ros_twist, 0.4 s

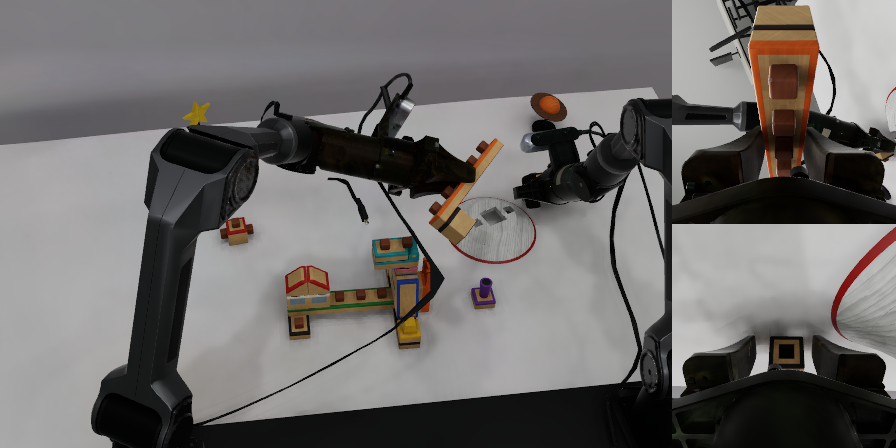R 496 -314 16, 62 4 -78, -8 100 -1, 54. L 322 -108 239, -10 -95 -30, 36 24 -90, 31. Camera -489 151 1047, 68 -7 -73, -11 -99 0

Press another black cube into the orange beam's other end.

right_twist: {linear: {x: 0.001, y: -0.001, z: -0.001}, angular: {x: 0.00, y: 0.00, z: 0.00}}
right_gripper: {position: 0.053}
left_twist: {linear: {x: 0.000, y: 0.000, z: 0.000}, angular: {x: 0.00, y: 0.00, z: 0.00}}
left_gripper: {position: 0.000}
